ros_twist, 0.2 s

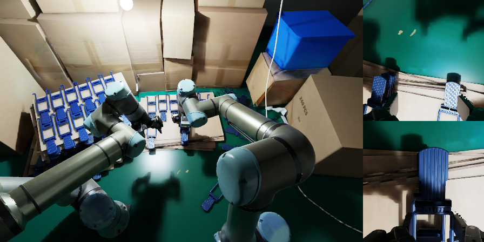R 481 35 106, 7 1 -100, -9 100 0, 56. L 349 179 207, 6 -29 -95, -25 92 -30, 77. Camera -108 13 992, 57 4 -82, 9 -100 2

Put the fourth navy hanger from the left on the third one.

right_twist: {linear: {x: -0.009, y: -0.001, z: -0.001}, angular: {x: 0.00, y: 0.00, z: 0.00}}
right_gripper: {position: 0.037}
left_twist: {linear: {x: 0.000, y: 0.000, z: 0.000}, angular: {x: 0.00, y: 0.00, z: 0.00}}
left_gripper: {position: 0.076}
